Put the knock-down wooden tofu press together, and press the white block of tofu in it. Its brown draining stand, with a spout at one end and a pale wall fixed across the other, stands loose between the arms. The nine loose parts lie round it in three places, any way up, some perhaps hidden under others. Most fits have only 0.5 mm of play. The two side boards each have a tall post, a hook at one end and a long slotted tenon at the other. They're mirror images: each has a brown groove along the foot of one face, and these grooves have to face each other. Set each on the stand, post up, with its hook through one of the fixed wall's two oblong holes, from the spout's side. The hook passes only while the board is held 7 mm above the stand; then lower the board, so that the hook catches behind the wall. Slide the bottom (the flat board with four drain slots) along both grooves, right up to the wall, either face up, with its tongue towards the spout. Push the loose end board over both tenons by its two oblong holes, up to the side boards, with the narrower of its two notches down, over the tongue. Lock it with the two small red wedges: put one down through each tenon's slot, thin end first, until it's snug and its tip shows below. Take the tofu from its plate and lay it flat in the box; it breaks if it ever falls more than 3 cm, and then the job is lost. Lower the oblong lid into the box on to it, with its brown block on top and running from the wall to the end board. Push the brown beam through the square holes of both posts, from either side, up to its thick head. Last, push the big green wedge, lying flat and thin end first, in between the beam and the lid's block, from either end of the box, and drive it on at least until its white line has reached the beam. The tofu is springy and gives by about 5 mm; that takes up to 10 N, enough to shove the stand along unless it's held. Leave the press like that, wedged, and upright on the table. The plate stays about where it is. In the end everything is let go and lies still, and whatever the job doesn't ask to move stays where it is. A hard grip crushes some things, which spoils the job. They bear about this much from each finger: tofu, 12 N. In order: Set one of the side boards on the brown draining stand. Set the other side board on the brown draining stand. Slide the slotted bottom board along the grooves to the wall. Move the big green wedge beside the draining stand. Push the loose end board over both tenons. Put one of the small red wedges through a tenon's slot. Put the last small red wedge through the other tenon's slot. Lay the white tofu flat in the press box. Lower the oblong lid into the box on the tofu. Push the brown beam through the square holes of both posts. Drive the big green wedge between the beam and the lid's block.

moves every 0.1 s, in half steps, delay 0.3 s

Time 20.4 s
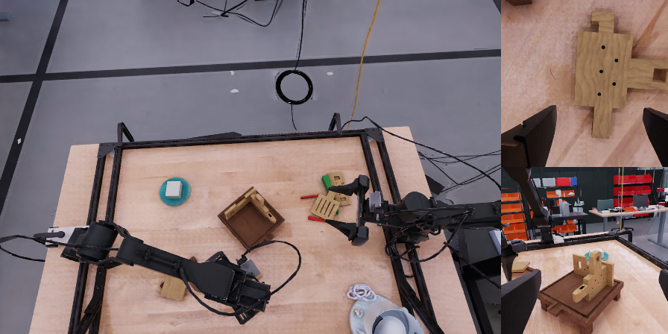C563 R551701326402501519519504598084 L491738280511599508558500419063

hold
hold
hold
hold
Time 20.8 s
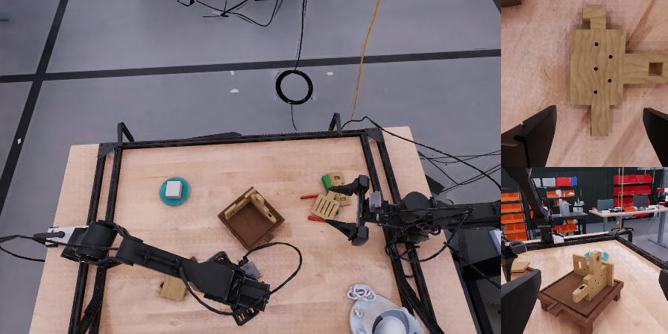C563 R551701326402501519519504598084 L491738279511599506554499416063

L502518500
L504538500
L504546502
L504540502
L502530502
L500526502
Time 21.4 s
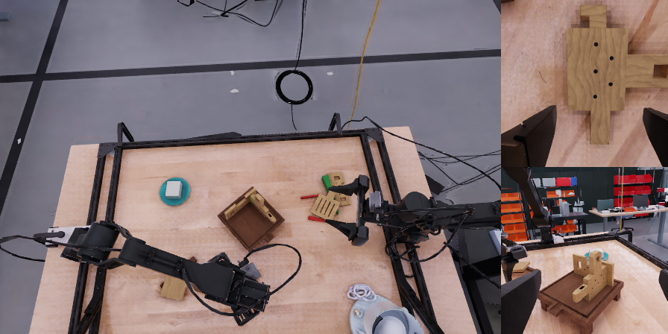C563 R551701326402501519519504598084 L491742279512599506554499416063

L500512500500500500475
L500504502500498500475
L500502500500500502485
L500500498500500500490
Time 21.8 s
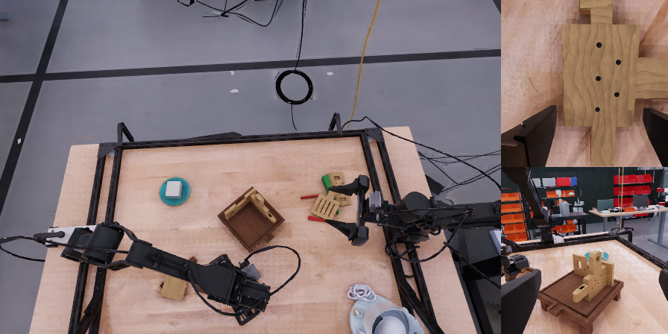C563 R551701326402501519519504598084 L491748279512599506554499416059

L500500500500500500490
L498502500500500500490
L500476502
L496454500
